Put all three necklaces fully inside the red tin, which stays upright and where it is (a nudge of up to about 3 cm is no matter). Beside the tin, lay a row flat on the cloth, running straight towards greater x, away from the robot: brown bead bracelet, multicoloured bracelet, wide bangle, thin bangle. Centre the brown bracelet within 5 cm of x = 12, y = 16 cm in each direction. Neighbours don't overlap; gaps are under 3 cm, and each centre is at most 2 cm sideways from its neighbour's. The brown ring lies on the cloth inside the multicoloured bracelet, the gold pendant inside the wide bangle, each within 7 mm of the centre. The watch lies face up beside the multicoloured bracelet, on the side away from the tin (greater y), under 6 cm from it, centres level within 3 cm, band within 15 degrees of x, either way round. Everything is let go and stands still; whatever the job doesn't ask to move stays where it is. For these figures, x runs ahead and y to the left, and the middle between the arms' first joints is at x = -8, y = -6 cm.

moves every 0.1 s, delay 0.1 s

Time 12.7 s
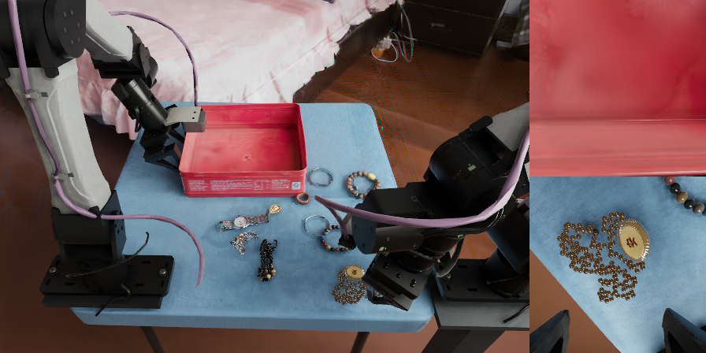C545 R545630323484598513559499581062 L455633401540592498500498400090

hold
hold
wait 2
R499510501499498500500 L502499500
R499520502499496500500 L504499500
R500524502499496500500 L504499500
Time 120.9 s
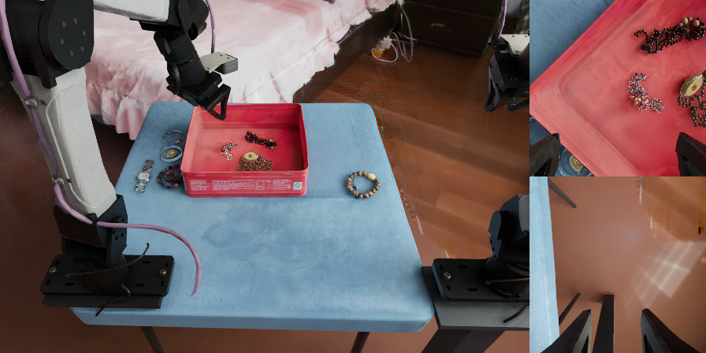C545 R602594385500594533600501496032 L473615414521596520574497433077

L540493487503494499506
L539493487503494499500
L539493487503494499506
L540493488503494499500
L541493490503494499506
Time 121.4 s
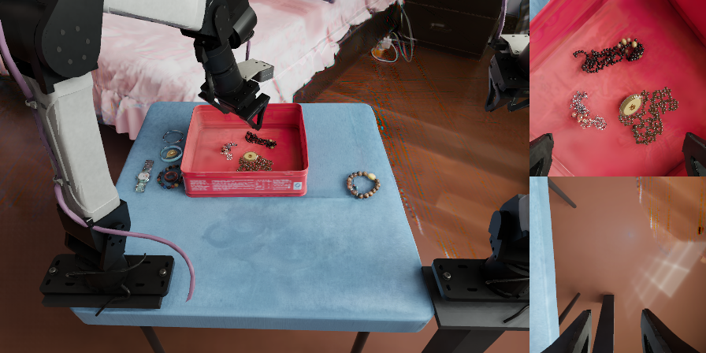C545 R602594385500594533600501496032 L493614405521596520575497434086

L543493492503494499500
L544493493503494499500
L543495491502494499500
L542496490502494499500
L542496490502494500500
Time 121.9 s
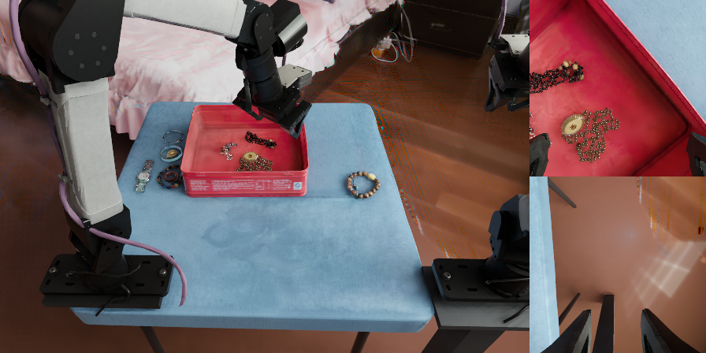C545 R602594385500594533600501496032 L511613398522595522576497435089

L542496489502494500500
L542496489502494500500
L541497488501494501500
L540498488501494501500
L540498488501494501500
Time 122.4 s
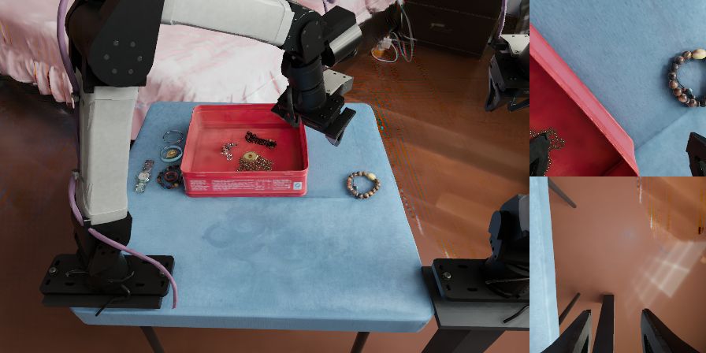C545 R602594385500594533600501496032 L528613392522595523577497436089

L539499487501495501500
L539499487501495502500
L539501486501495502500
L531514489501495502500
L523527491501496502500
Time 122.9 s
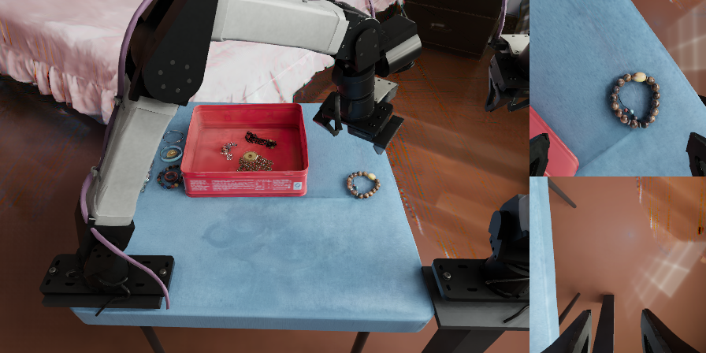C545 R602594385500594533600501496032 L547615384522595523578496438089

L510539498501496503500
L506544503502497501500
L502538506503497500500
L502531507503498500500
L505516508503498499500
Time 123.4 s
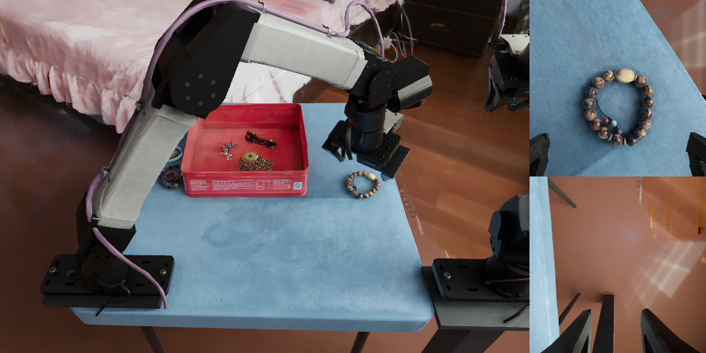C545 R602594385500594533600501496032 L548629382519596522580498440089

L506508507503499498500
L503504506
L501504505
L499504504
L499504504
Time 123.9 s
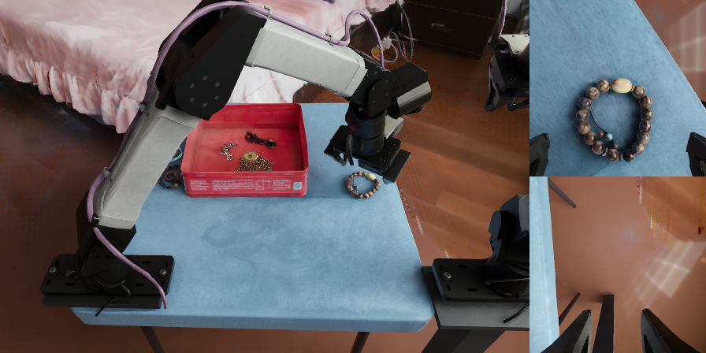C545 R602594385500594533600501496032 L550629383521595523580497440089

L498504504
L498504502
L498504501
L499503500
hold
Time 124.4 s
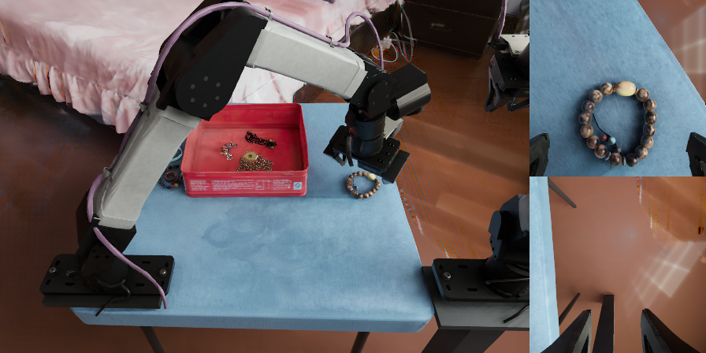C545 R602594385500594533600501496032 L549630384520595525580498441089

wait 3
L501506500
L501513500
L501518500
L500520500
L501516500
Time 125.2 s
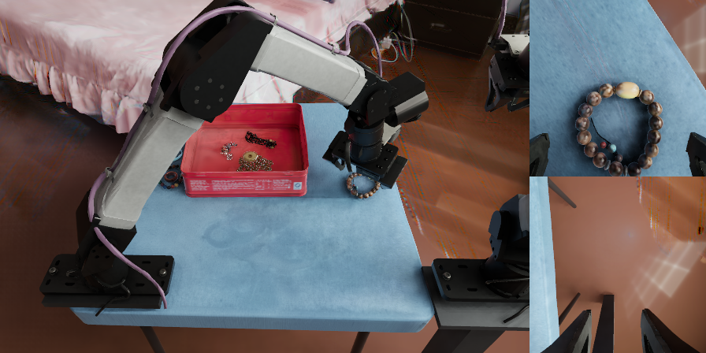C545 R602594385500594533600501496032 L549636384519595524580499441089

L502511501
L503507501
L502506501
L502504500
L501503500
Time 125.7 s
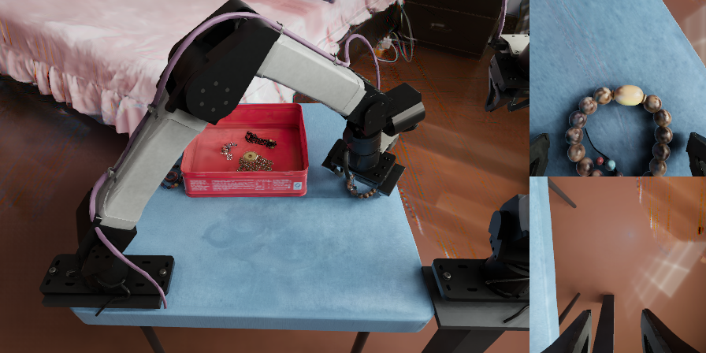C545 R602594385500594533600501496032 L549639384520595525580499441089

hold
hold
hold
hold
L499501500500500500466
L499501500500500501466
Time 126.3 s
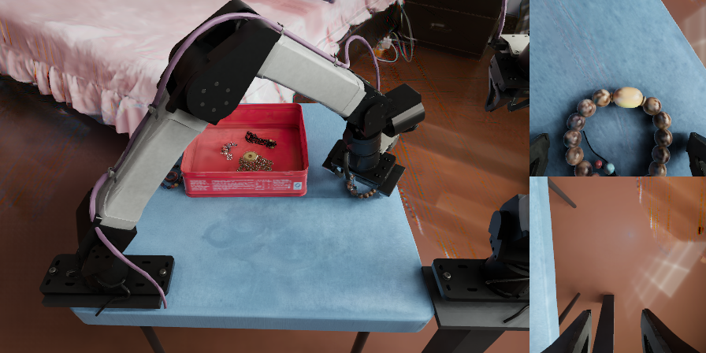C545 R602594385500594533600501496032 L550639384521595525580498441074

L499501499500500501481
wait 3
L498495500
L498490500
L499483500
L500476500
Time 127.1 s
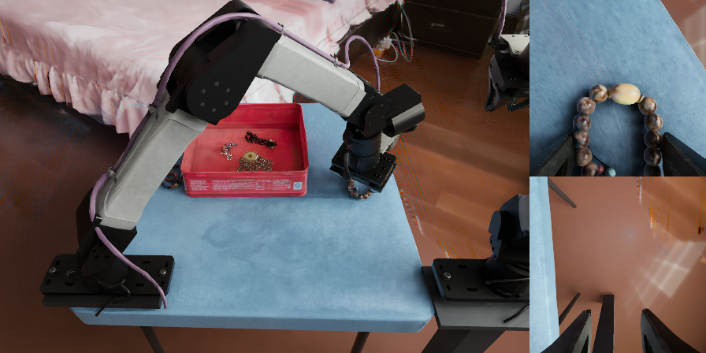C545 R602594385500594533600501496032 L549639384518595524580500441056

L501458501
L503440502
L485425499501499496500
L465415496502499495500
L439429491502498495500
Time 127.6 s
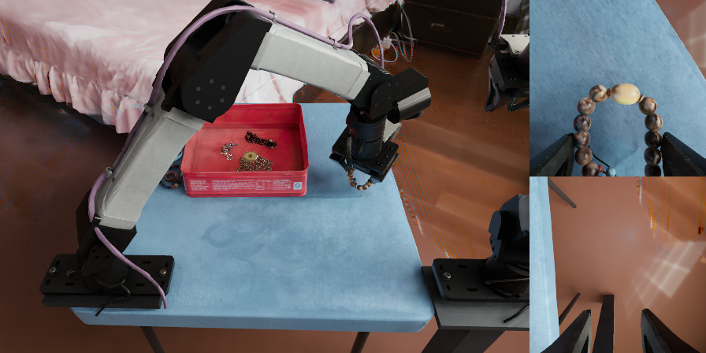C545 R602594385500594533600501496032 L543622382518595524581500441056

L422452490501498496500
L414477489
L418488490501500498500
L425488490502500495500
L428485491502501493500
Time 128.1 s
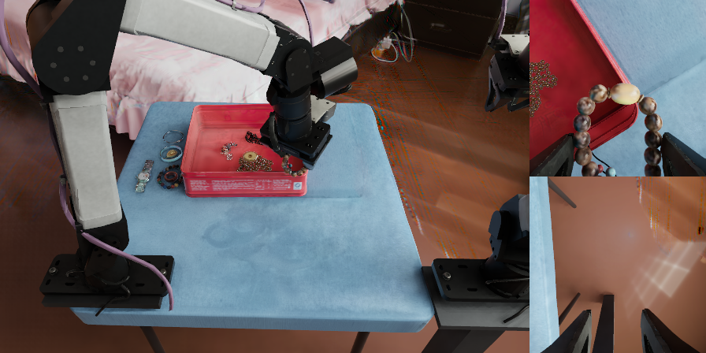C545 R602594385500594533600501496032 L504616376512596524584503446056

L428485491503501492500
L427487490503502493500
L426490488502503494500
L425493486501504496500
L423495484500505497500
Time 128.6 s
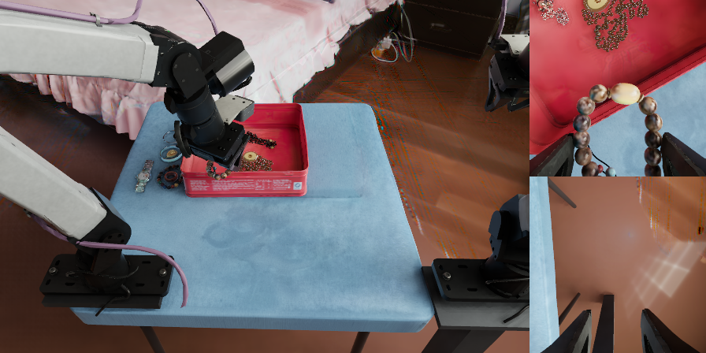C545 R602594385500594533600501496032 L469613374515595528588500453056

L422497481500507498500
L445513480499509499500
L470529479499512499500
L496540484498515498500
L505539495501511497500
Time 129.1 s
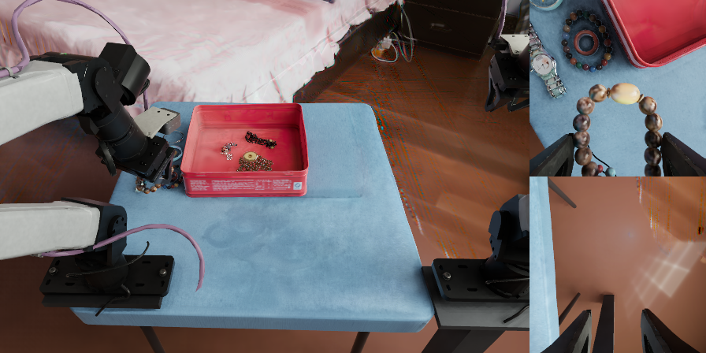C545 R602594385500594533600501496032 L448624365512597522588499453056

L509525507506508495500
L510516513508506495500
L510504514509504495500
L509497513508503495500
L508494511507503495500
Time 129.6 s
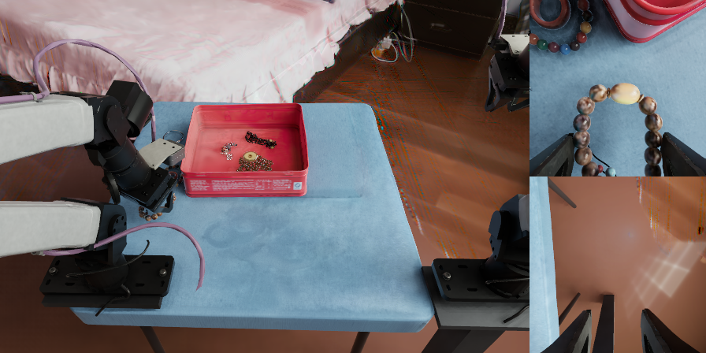C545 R602594385500594533600501496032 L448631366514596523587500450056

L507494509506502495500
L508495507505502496500
L507495506505502496500
L506496505504502496500
L504498503502501497500
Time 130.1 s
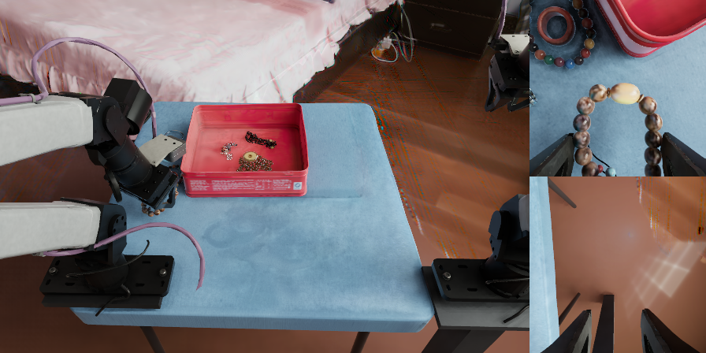C545 R602594385500594533600501496032 L450630368516595527586500449056

L503499501
hold
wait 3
L500503501
L502506502
L502511503
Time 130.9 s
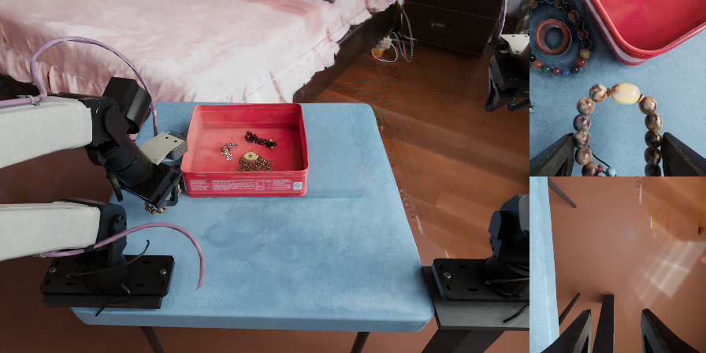C545 R602594385500594533600501496032 L451631368518594527585498448056

L503513503
L502513504
L502511505
L501510505
L501510505
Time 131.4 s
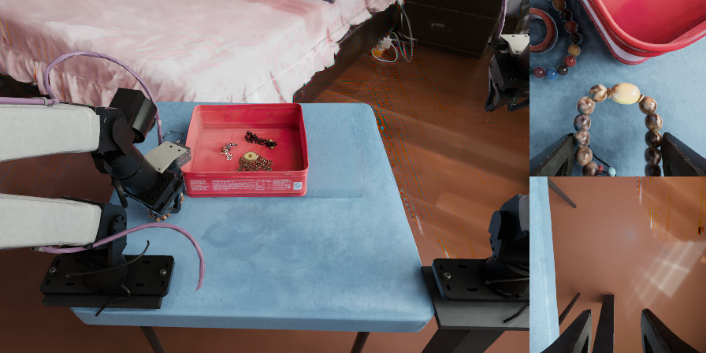C545 R602594385500594533600501496032 L451636368518595526585498448056

L501507504
L500503504
L500500504
L500499502
hold
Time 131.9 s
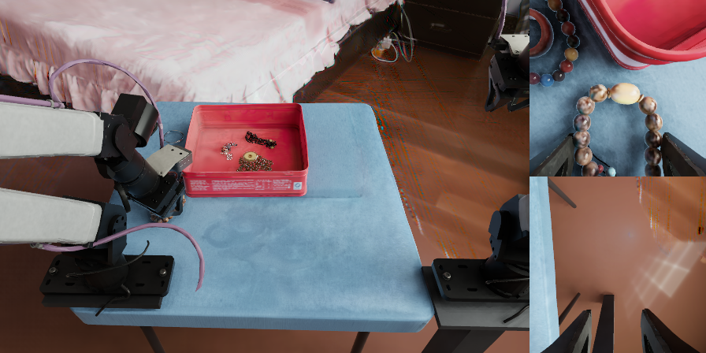C545 R602594385500594533600501496032 L451638369519594527585498448056

hold
hold
hold
hold
hold
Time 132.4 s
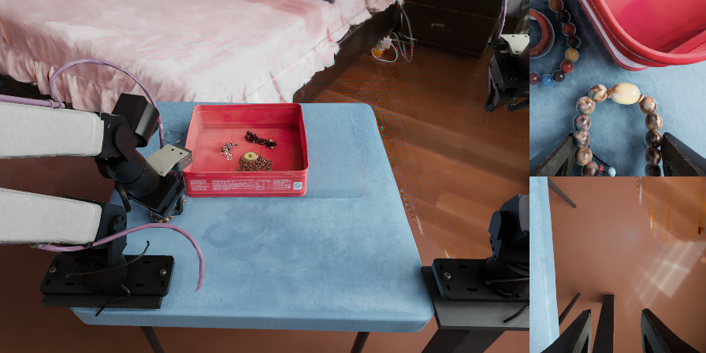C545 R602594385500594533600501496032 L451638369518594527586498448056

hold
hold
hold
L500501500500501500525
L500501500500501500525
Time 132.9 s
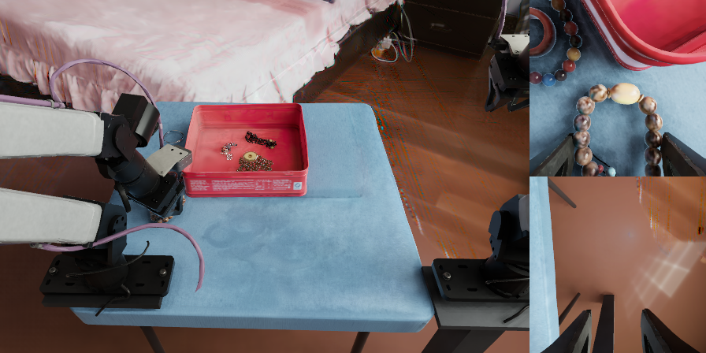C545 R602594385500594533600501496032 L451638369518595527586499449066

L500500500500501500513
hold
hold
hold
L500497500
